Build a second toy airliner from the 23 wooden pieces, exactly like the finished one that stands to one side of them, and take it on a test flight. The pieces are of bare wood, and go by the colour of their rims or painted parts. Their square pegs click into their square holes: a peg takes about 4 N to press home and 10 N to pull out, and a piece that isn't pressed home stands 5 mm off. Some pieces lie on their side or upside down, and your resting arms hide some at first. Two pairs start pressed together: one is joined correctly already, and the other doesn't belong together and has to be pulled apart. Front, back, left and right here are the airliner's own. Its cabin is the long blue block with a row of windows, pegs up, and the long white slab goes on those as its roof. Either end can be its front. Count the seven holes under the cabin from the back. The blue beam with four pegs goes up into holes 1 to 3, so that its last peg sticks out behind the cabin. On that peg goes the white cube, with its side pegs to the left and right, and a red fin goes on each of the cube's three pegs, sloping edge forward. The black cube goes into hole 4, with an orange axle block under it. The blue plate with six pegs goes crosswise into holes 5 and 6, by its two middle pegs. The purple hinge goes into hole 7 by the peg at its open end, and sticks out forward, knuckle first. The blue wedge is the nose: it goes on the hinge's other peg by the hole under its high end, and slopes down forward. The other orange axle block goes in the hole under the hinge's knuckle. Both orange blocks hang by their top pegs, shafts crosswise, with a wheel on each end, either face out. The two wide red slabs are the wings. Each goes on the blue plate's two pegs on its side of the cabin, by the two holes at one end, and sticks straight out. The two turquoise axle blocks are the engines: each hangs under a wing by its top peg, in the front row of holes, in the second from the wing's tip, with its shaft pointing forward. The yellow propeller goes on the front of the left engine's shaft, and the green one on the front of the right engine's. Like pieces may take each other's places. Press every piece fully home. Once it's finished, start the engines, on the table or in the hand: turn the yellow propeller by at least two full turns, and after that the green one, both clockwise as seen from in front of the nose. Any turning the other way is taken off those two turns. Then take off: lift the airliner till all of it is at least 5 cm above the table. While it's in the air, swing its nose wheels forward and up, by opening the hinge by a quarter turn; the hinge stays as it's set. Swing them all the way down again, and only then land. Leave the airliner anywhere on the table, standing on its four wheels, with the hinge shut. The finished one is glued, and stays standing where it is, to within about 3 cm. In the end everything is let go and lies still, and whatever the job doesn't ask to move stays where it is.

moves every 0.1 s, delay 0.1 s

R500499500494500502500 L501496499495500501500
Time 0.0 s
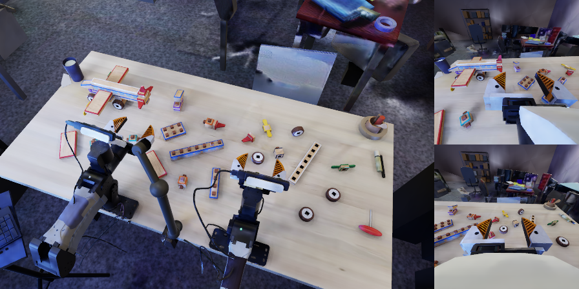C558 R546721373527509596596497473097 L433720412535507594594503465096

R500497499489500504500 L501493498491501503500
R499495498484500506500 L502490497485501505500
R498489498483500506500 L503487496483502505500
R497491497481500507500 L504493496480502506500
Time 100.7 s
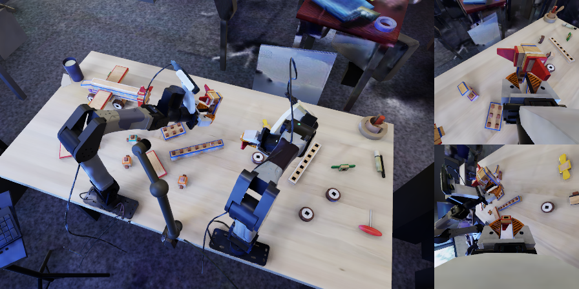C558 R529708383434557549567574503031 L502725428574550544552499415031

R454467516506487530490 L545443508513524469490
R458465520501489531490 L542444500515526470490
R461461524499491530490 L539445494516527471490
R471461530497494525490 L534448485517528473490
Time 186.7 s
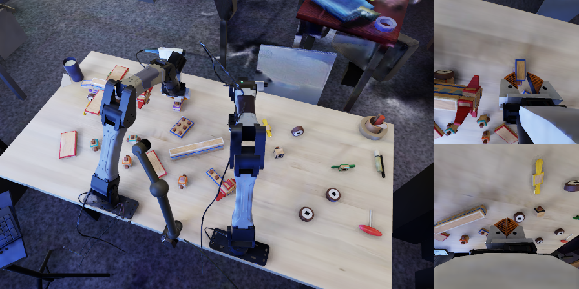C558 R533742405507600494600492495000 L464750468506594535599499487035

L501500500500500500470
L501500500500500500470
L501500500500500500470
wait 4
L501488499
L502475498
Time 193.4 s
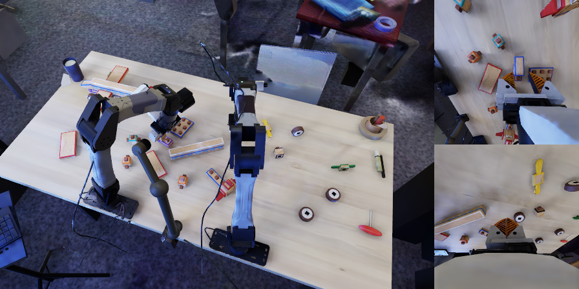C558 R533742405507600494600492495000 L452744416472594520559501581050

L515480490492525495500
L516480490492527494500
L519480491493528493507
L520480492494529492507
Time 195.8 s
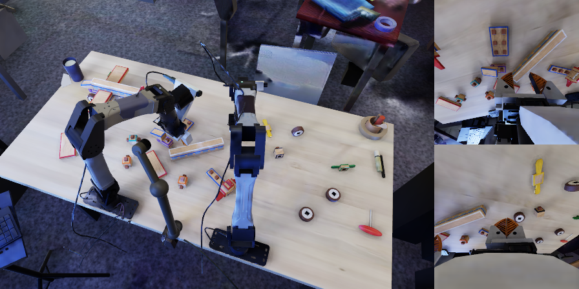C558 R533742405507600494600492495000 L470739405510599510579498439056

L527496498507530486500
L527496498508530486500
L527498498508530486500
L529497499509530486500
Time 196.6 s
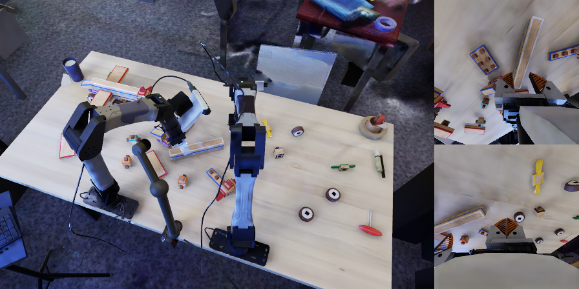C558 R533742405507600494600492495000 L475746402521597508542498409056

L522494501505511488500
L522494501504510489500
L521496500504510489500
L520494501504509489500
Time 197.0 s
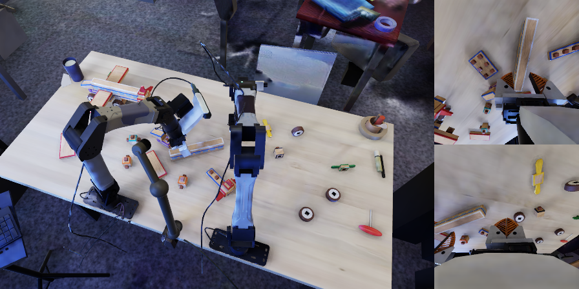C558 R533742405507600494600492495000 L476748402524597508535499406056

L519493500503507490500
L518490501502505490500
L518489501502504491500
L517489501502503491500
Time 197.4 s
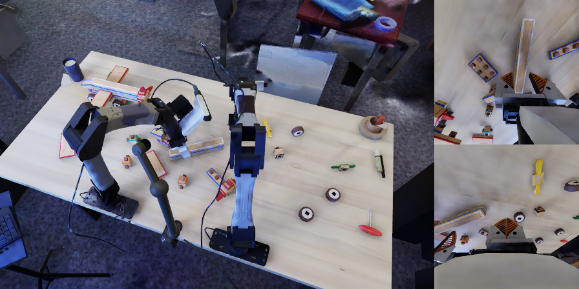C558 R533742405507600494600492495000 L477749402526596508531500405056

L517489501501503491500
L514490501501502492500
L510491501501502494500
L506493501501501496500
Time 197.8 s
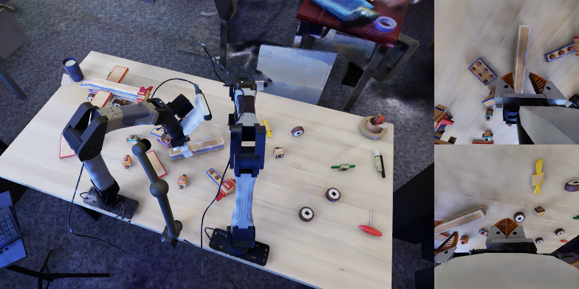C558 R533742405507600494600492495000 L480748402531595508529499404056

L503495500
L500498500
L499500500
hold
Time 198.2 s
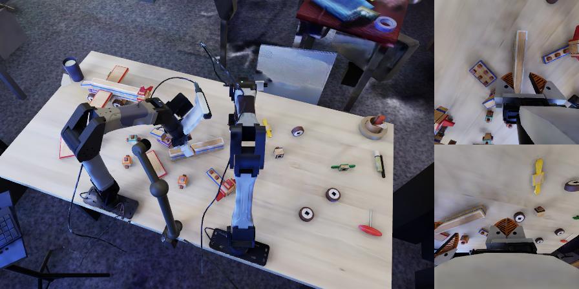C558 R533742405507600494600492495000 L481746402534594509528499404056

hold
L502508501
L505516502
L507522502
L506527502
L504528502
L502522502
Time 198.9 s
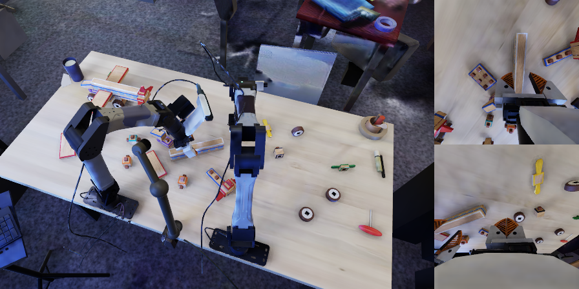C558 R533742405507600494600492495000 L483749402535593509527499404056

L502519502
L502518501
L501520500499498502500
L500522500499497503500
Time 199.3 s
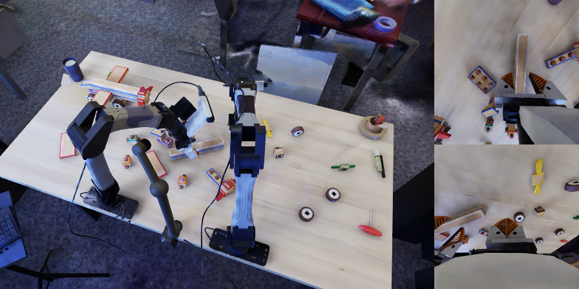C558 R533742405507600494600492495000 L485752403536593510526500404056

L500521500499497503500
L500520501499497503500
L498517502499498503500
L497515502499498503500
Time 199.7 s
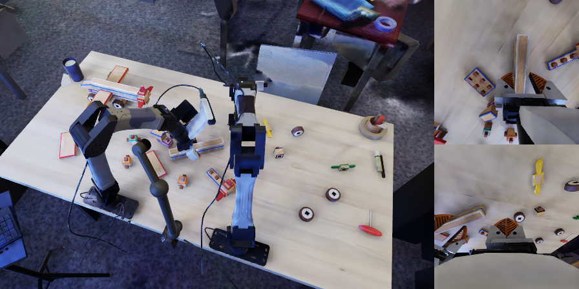C558 R533742405507600494600492495000 L486754403537593510527499404056

L496513501499498503500
L495513501499498504500
L495513500498498504500
L494513500498498504500
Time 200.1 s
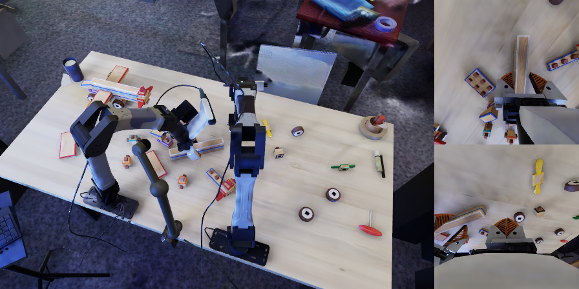C558 R533742405507600494600492495000 L486755403537592510527500404056

L495511500499498503500
L496507501
L498503501
hold
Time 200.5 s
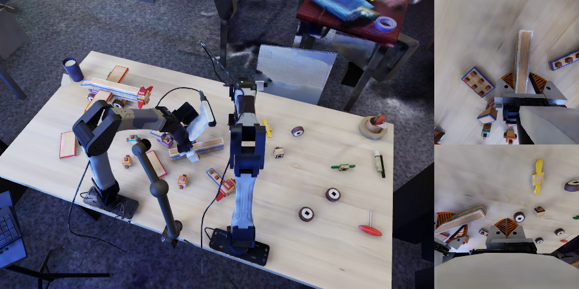C558 R533742405507600494600492495000 L485758403534594509528499404056

hold
hold
hold
hold
L500500500499500500460
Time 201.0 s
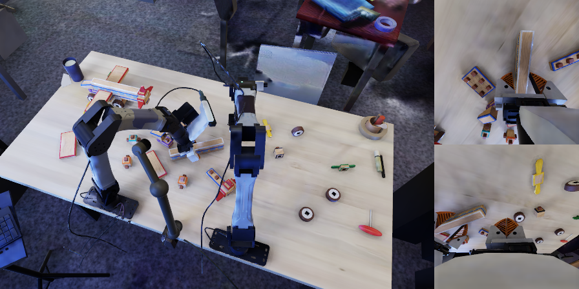C558 R533742405507600494600492495000 L485758403534594510528500404056

L500500500499500500460
L500500500500500500461
L500500499499500500469
L500500499499500500469
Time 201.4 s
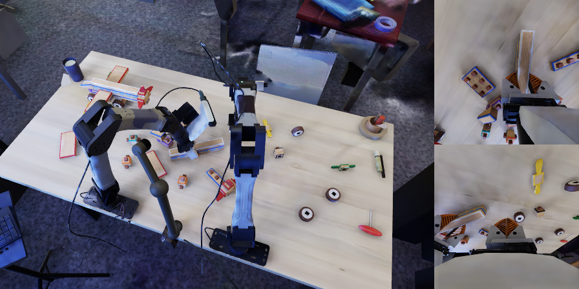C558 R533742405507600494600492495000 L485758403534594510529500404031

L500500499499500500469
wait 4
R505495494
R510489487500498499500 L500499498
R515491477498497500500 L500499498
R517491470498497501500
R517493467497496502500
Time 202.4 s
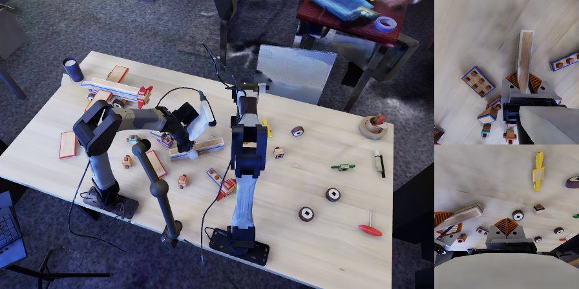C558 R535742401507599491600493496000 L485758403534594510529499404031

R515497467497495503500
R511501467496493505500
R508504466495493507500
R504505466496492509500 L500488499
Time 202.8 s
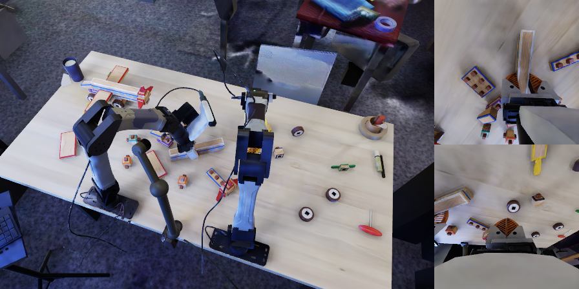C558 R541743389504599484600496499000 L485758403534594509529499404031

R502504466496492511500 L500477499
R498503468497491512500 L500463497500505501490
R496502470498491513500 L503451497502510501490
R495501476499492511500 L506450499503511499490
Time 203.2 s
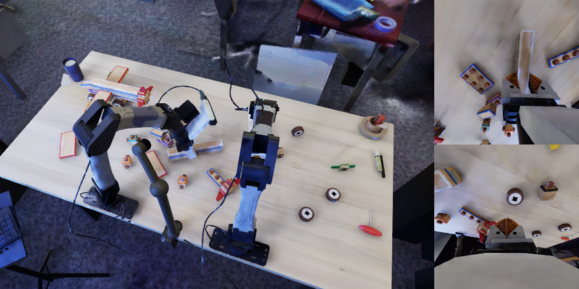C558 R543746378495597476600506505000 L484755401530595505528496404031

R492501474500492513500 L506455495504516499490
R490501471500491515500 L502462489503521500490
R486501466500490519500 L501470486502526501490
R483501465500490521500 L502473487502529500490
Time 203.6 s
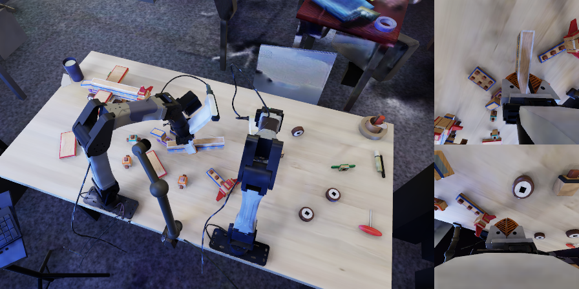C558 R542749369485595472598519511000 L484745400527596500514496401031

R478499466502489524500 L503480489502530499490
R474498466504489526500 L503487489501531499490
R471495468506490527500 L505494490500531499490
R469493471508490528500 L506497490500532498490
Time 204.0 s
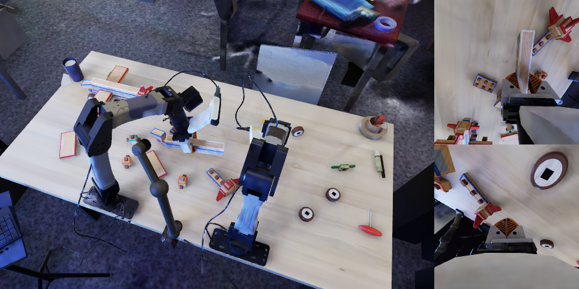C558 R538751358468590470590539518000 L484740396525597492488495401031

R468490475510491528500 L509498491501532496490
R467488478512492529500 L510498491501532494490
R466486481513493529500 L513499491501532493490
R465484483515494528500 L515501491501531491490
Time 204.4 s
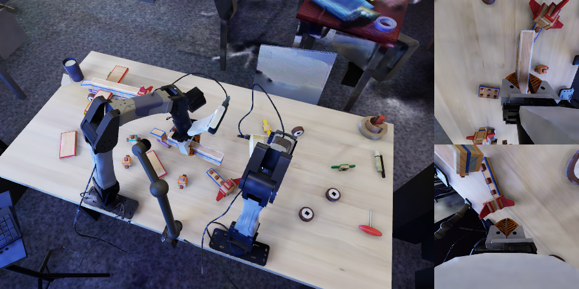C558 R532751350449582474577557528000 L485741394521596484460493409031

R465482487517495527500 L518505489501531490490
R466481489518496527500 L520508487501531489490
R470481493517498524500 L521511488502524490490
R473482496515499520500 L520512490502517491490
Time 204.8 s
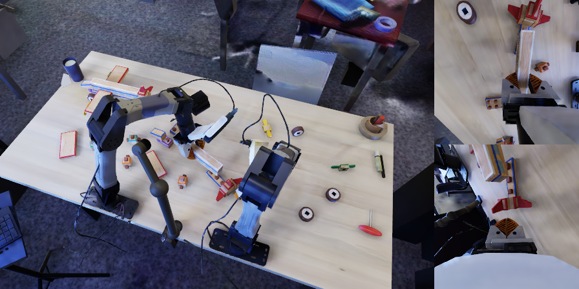C558 R524750346432571482561568541000 L487745390520595477436495423031

R477482497512500517500 L517512492502510492490
R480483498510500514500 L513512492501507494490
R483484498507501512500 L510511494500505496490
R483486496506502512500 L509506496500504496490
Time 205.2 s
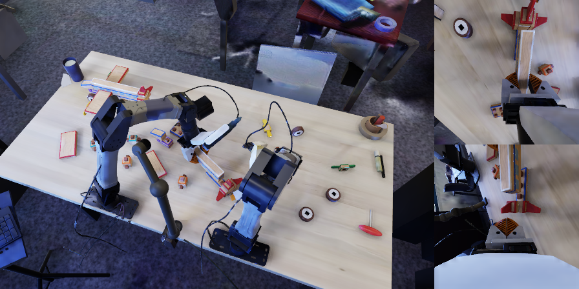C558 R520749346424564489551569551000 L491748388522595476429498430031

R482486495506503513500 L507503497500503496490
R481487495506503514500 L505501497500502496490
R481487496507503514500 L504500496500502497490
R483487497506503513500 L504500496500502497490
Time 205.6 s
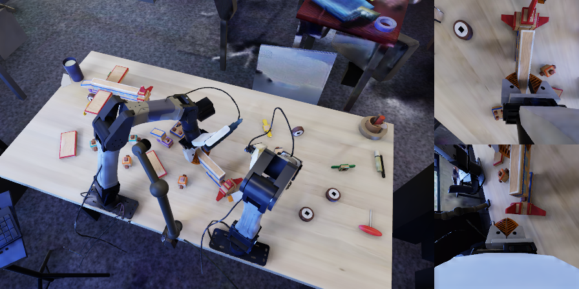C558 R517748345419559494546570555000 L492750388522594476428499431031

R486488498504502510500 L504499496500502497490
R489489499502502508500 L503499497
R491490499500502507500 L503498498
R491490498498502506500 L502497499
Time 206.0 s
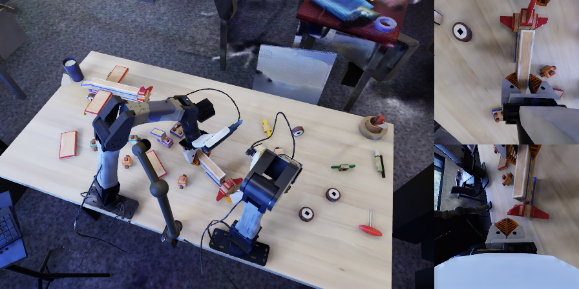C558 R516747345417555497543568559000 L492750387523594475427500432031

R492490497498502506500 L502496500
R492490497497502506500 L501496500
R492491497497502506500 L500496500
R494493497497502504500 L500497500
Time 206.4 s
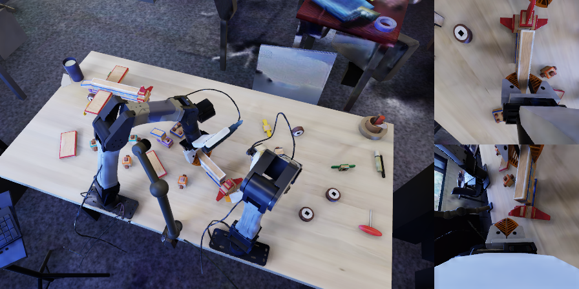C558 R515746345415553498542569559000 L493750387524594475426500432031

R496496498498501503500 L500497501
R499498499 L500497500
L500497500
L500498500
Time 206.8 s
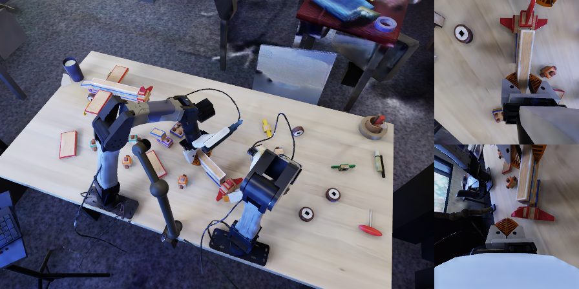C558 R513745344413550498540572557000 L493750387524594475426501432031

hold
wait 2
L501501498
L503502496
L505502494
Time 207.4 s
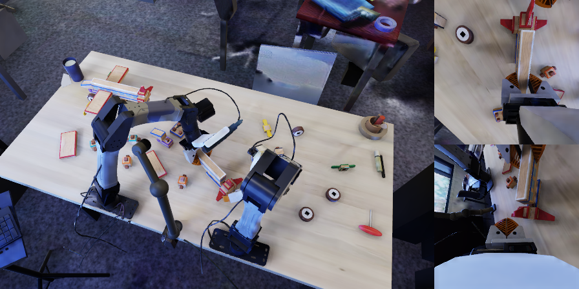C558 R513745344413550498540572557000 L493749387525594475426501433031

L506503494
L506503496
L504503499
L502503501
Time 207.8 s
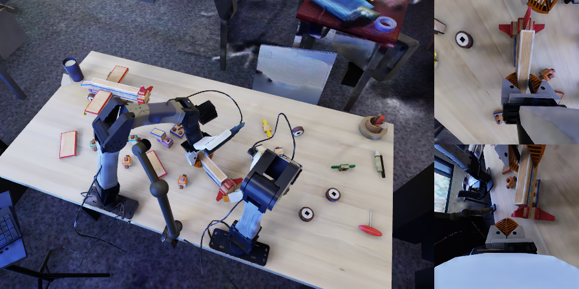C558 R513745344413550498540572557000 L495749385524594475425502434031

L501503502
L501503502
L500503502
L500503501
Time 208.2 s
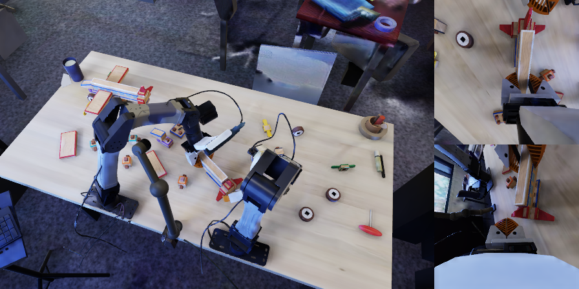C558 R513745344413550498540572557000 L495749385525594475426501433031

L500503501
L499503501
L499503500
L499503500
L499503500
L499503500
L499502500
L499502500
L499502500
L499502501
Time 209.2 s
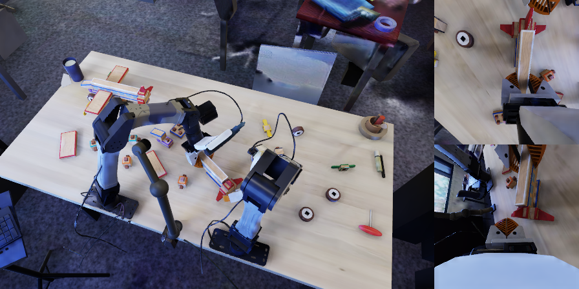C558 R513745344413550498540572557000 L495750385525594475426501432031

hold
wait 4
L500501501501499501490
L501501501
L501501501
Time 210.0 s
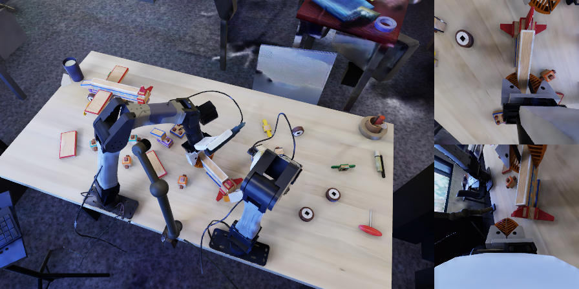C558 R513745344413550498540572557000 L495750385524594475426501432031

hold
hold
hold
hold
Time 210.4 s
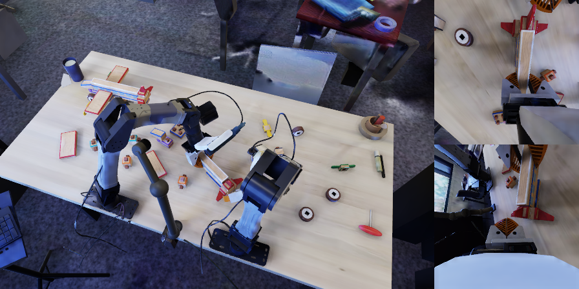C558 R513745344413550498540572557000 L495751385524594476427501432031

hold
L502500499
hold
hold
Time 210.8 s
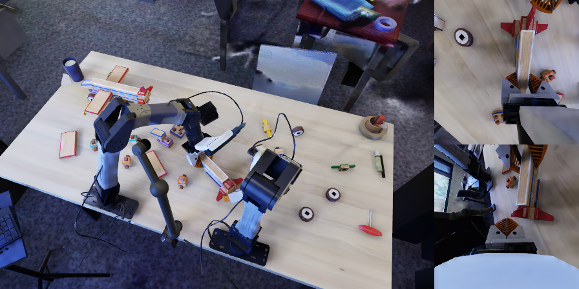C558 R513745344413550498540572557000 L495751385524594476427501432031

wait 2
L500502500499500500490
L499505499498501501490
L498508499
L498508499498500502490
L500507500499501500490
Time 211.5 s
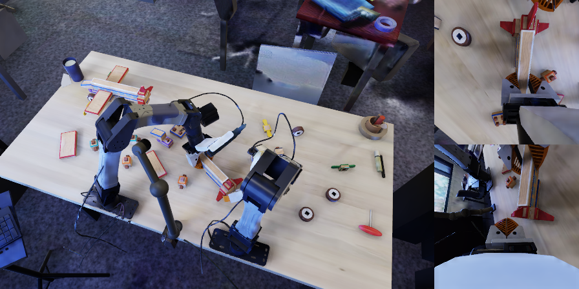C558 R513745344413550498540572557000 L495752385522594475427499432031

L501509501499501498490
L498511501500501500490
L495513501500501502490
L491515502501500503490
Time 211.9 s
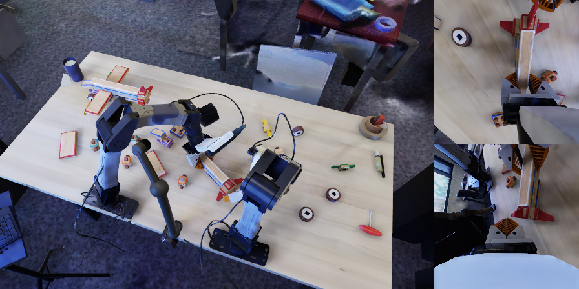C558 R513745344413550498540572557000 L495753385523594475427499432031

L489517503501500505490
L487520503501500506490
L484521504502500508490
L482523505503500509490
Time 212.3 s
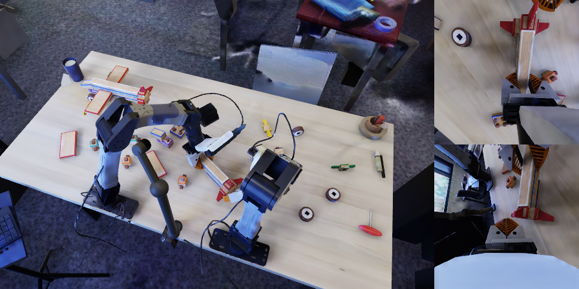C558 R513745344413550498540572557000 L495753385523594474427499432031

L480526505503500510490
L478527505503500511490
L475529506504500513490
L473531506504500514490
L470533507505500516490
L468534508505500517490
L466536509506501518490
L464538509506501519490
L461539510507501520490
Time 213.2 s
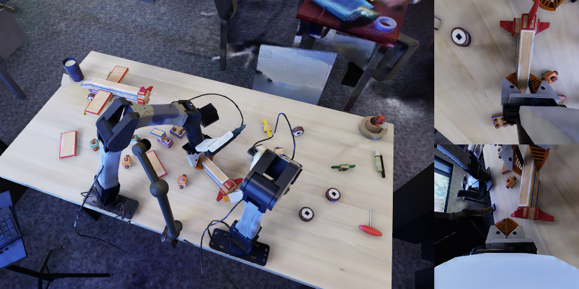C558 R513745344413550498540572557000 L495754385523594474427499432031

L461537510507501520490
L460537510507501521490
L457539510507501522490
L457539511508501522490
L454541511508501523490
L452542512508501525490
L452543512508501525490
L452543512508501525490
L452542512508501525490
L452542512508501525490
L452542512508501525490
L452542512508501525490
L452542512508501525490
L452542512508501525490
L452542512508501525490
L452542512508501525490
L452542512508501525490
L452542512508501525490
L452542512508501525490
L452542512508501525490
L452542512508501525490
L452542512508501525490
L452542512508501525490
L452542512508501525490
L452542512508501525490
L464532509506500519490
L475521506504500513490
L487511504502500507490
L498501501501499501490
L498502501
L497502502
L497503502
L497503502
L497503503
L496503502
L496503502
L496503502
L500484500500500500490
L503466498499499497490
L498455507501499495490
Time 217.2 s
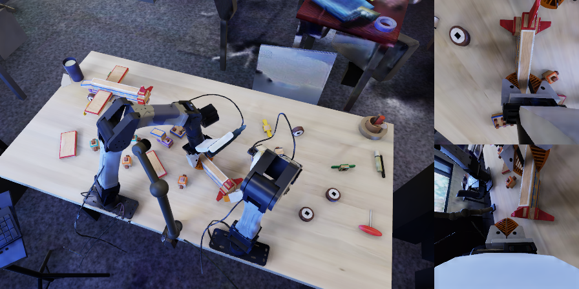C558 R513745344413550498540572557000 L495754385522594475427499432031

L493450514503499492490
L484448523506499492490
L476447531509500492490
L475451534510501493490
